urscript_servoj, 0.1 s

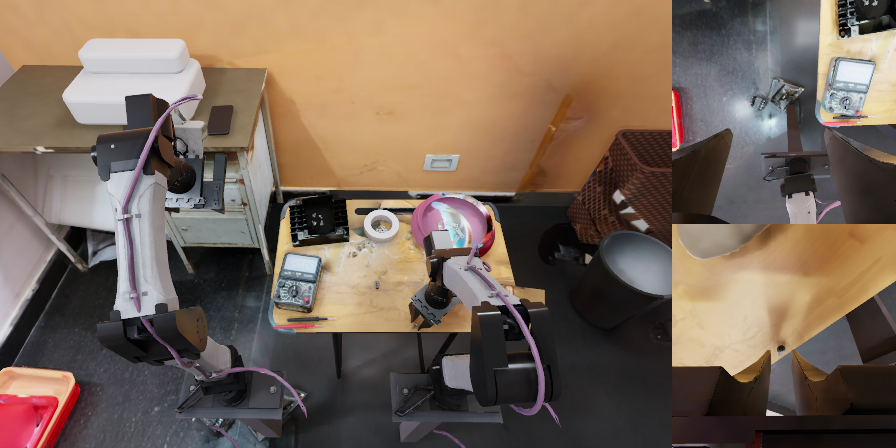R joints 4 74 35 -50 -1 55, 154 -186 20, 1 2 -100, -77 -64 -2, 19. L joints 10 85 111 -88 6 11, 273 269 312, 48 -1 -88, -3 -100 -1, 87. Camera -178 -24 905, 57 4 -82, 2 -100 -3
servoj([0.0749, 1.2914, 0.6092, -0.8796, -0.0167, 0.9576]) # right
rq_move(198) # right
servoj([0.1768, 1.4843, 1.9394, -1.5318, 0.0992, 0.1866]) # left
rq_move(0) # left

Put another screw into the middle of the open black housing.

servoj([0.0866, 1.3583, 0.6118, -0.8446, -0.0043, 0.9434]) # right
rq_move(197) # right
